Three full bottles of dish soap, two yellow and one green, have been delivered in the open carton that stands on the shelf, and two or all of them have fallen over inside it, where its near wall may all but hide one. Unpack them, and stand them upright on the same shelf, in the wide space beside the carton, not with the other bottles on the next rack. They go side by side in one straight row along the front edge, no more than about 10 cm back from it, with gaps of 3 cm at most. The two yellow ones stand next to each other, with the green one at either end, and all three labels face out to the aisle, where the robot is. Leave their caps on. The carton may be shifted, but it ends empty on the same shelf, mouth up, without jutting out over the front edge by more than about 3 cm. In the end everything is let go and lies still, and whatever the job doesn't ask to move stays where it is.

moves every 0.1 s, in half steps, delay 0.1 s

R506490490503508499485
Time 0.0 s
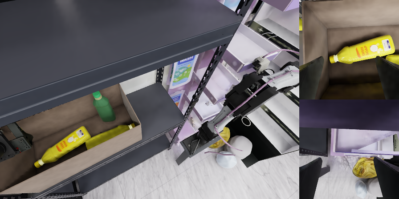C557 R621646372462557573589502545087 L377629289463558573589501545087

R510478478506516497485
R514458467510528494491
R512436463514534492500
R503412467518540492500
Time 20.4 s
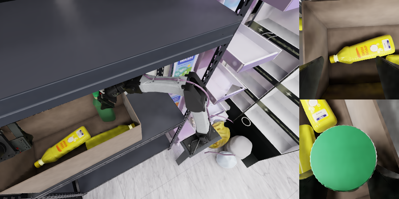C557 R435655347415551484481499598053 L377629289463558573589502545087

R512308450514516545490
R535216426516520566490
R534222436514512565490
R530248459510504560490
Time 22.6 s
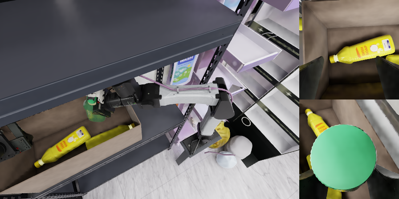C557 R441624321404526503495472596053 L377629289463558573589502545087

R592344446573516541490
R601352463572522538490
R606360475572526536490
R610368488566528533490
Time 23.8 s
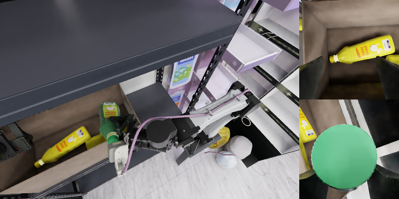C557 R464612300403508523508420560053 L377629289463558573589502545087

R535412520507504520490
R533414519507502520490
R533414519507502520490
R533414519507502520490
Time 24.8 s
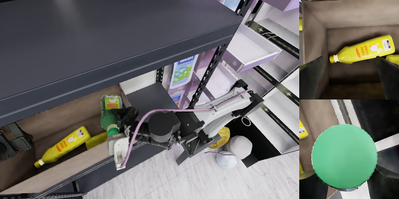C557 R467602305404505529513420558053 L377629289463558573589502545087

R563388568507522513490
R569384578508526511490
R561386567505522519490
R575394570504528518490
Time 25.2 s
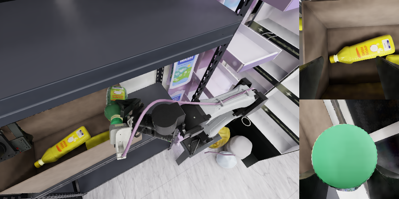C557 R470599311407508535514418555053 L377629289463558573589502545087

R589414575503534511490
R588426572502534508490
R588448572496538511490
R585470569489542512490
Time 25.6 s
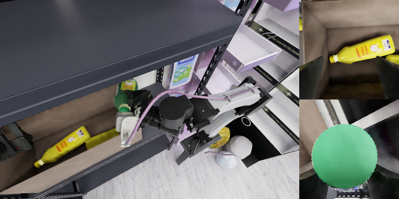C557 R480595319413508549521417552053 L377629289463558573589502545087

R576482561487538511490
R570506560484540512490
R564526557481542510490
R553524548485534506490
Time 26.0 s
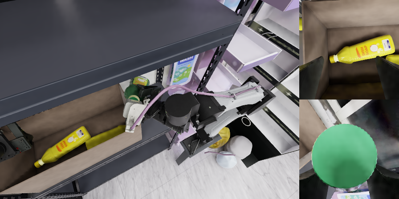C557 R487598325421510560531422554053 L377629289463558573589502545087

R550520549483538514490
R550518549479540520490
R555530554478546520490
R555532556476550523490
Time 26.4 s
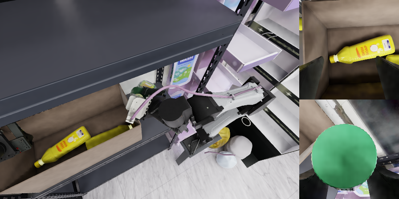C557 R492606329430516569540429558053 L377629289463558573589502545087

R549526555477550528490
R541524553478550531490
R536524550481550530490
R532524550482550531490
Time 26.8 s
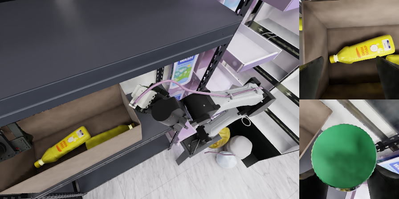C557 R497615336443524579558444559053 L377629289463558573589502545087

R530516549482550536490
R533508548483550539490
R533502548485550540490
R529492546484548544490
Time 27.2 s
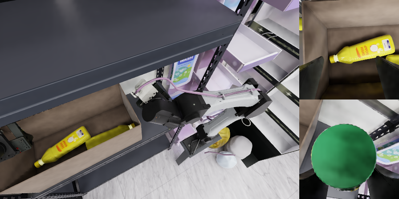C557 R500624340455531584572457555053 L377629289463558573589502545087

R527486542484546548490
R525484542484546548490
R521488540488548546490
R518496538489548544490
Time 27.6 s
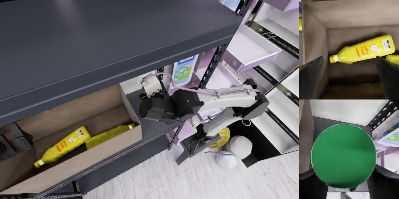C557 R504631344468540586587477543053 L377629289463558573589502545087

R512514532491546541490
R507528529493544537490
R506520526499536527490
R502534524504530518490
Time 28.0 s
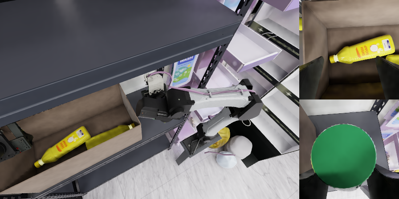C557 R504640345477548585596495529053 L377629289463558573589502545087

R502540522508526514490
R502532524512522511490
R505524524513518510490
R510514526516514509490
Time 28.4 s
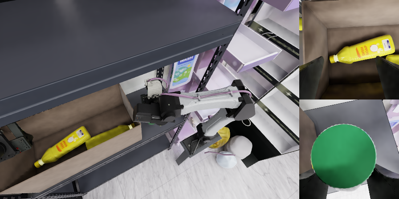C557 R502651343481553583597500523053 L377629289463558573589502545087

R513510530519512506490
R516502529520512502490
R518492529521512500490
R516488529520510502490
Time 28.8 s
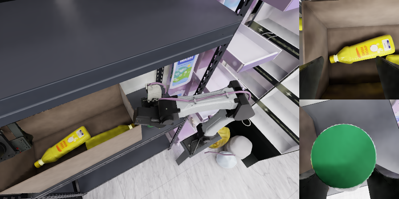C557 R502656343481553582598501522053 L377629289463558573589502545087

R514490528521510503490
R514490528521510500490
R518496526519510499490
R519500524517510498490
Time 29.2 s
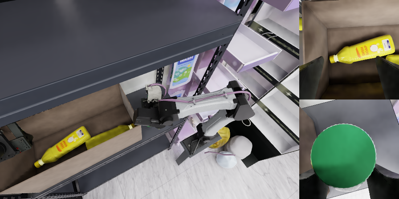C557 R501657344480551584598503521053 L377629289463558573589502545087

R520502522515510497490
R520502521514508496490
R520502521514508496490
R521502519512508495490
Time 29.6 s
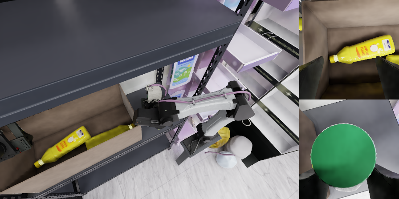C557 R501657345480549585598504521053 L377629289463558573589502545087

R520502518510508494490
R520500518510508494490
R520500518510508494490
R520500518510508494490
R520500518510508494490
R520500518510508494490
R520500518510508494490
R516500516510506494490
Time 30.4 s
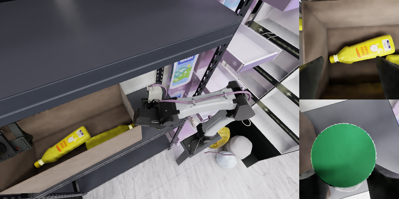C557 R502657345481549585598504519053 L377629289463558573589502545087

R513500514510504494490
R512500511509502492490
R512502511509502492490
R512502511507502492490
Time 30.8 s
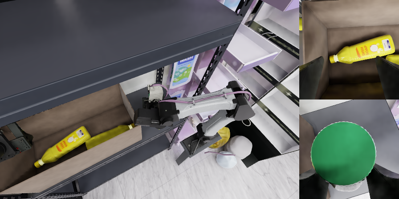C557 R502657346482548586598505518053 L377629289463558573589502545087

R510502510507502492490
R511502509507502492490
R511500509507500492490
R511502509507500492490
R511502509508500491490
R511502509508500491490
R511502509507500492490
R511502509507500492490
R511502509508500491490
R511502509508500491490
R504500505505500496534
R499500502500500500534
R500502500498500499528
R497508494494498499500
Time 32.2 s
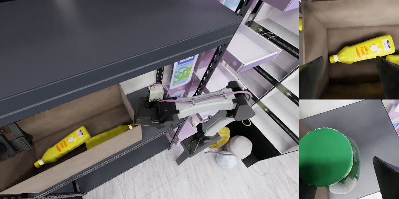C557 R503656347484545588599504516086 L377629289463558573589502545087

R496508491494496499500
R494510490494496499500
R491496479492496498500
R488482468492496498500
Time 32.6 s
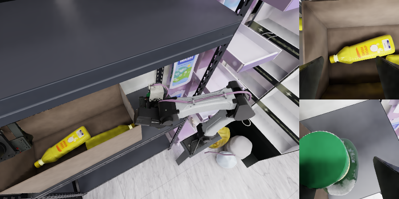C557 R503656348484544588599504516086 L377629289463558573589502545087

R484480454492496502500
R481486444492496507500
R486492439492496507500
R489492439491498508500
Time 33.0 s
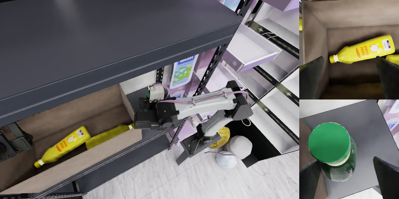C557 R504651342485544588599500517086 L377629289463558573589502545087

R498472430488488509500
R507454422486480508500
R509446439485470506500
R509444459481464505500
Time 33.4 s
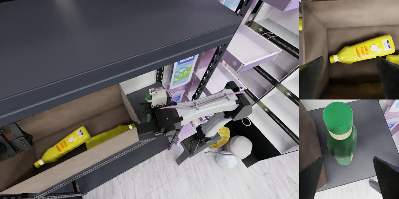C557 R506644333476544587597503525086 L377629289463558573589502545087

R512452479484460496500
R515462486489452482500
R514478492496448475500
R515490497499446469500
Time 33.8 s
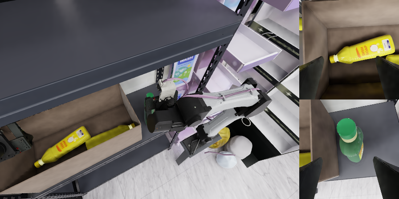C557 R506634333460545580591515538086 L377629289463558573589502545087

R514498499503442467478
R510500499504438468478
R505502496507432472487
R498502495509428475500
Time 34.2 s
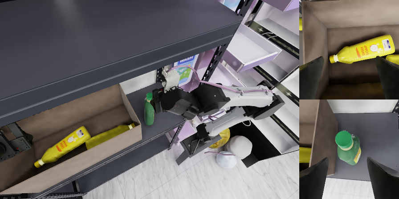C557 R509627339445544571582512556065 L377629289463558573589502545087

R493506492511424476500
R485512487512422479500
R480518475510432483500
R471524465506438485500
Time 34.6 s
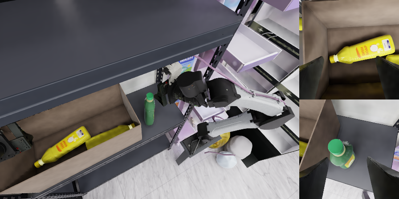C557 R511624345433542561569505573065 L377629289463558573589502545087

R469524466506446490500
R467526472505452491500
R471524474504456493500
R470520476503458495500
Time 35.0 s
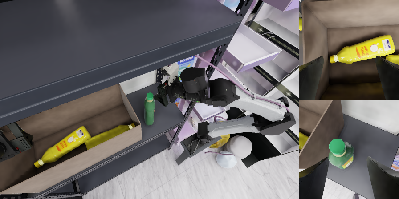C557 R509626345427542554559500580065 L377629289463558573589502545087

R473518475502460497500
R475516470499464497500
R479514468499468497500
R479510468498472499500
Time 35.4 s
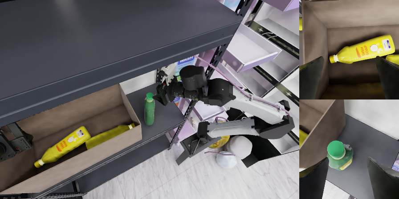C557 R507627347423542548553498585065 L377629289463558573589502545087

R482510471498476499500
R483510472497478498500
R485510473497480498500
R485508473497480498500
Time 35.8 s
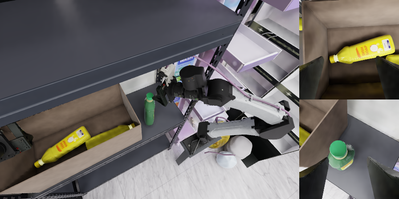C557 R507627346422542547551498586065 L377629289463558573589502545087

R485508473497480498500
R485508473497480498500
R485508473497480498500
R485508473497480498500
R487506474498482499500
R488506477498484499500
R490506481498486499500
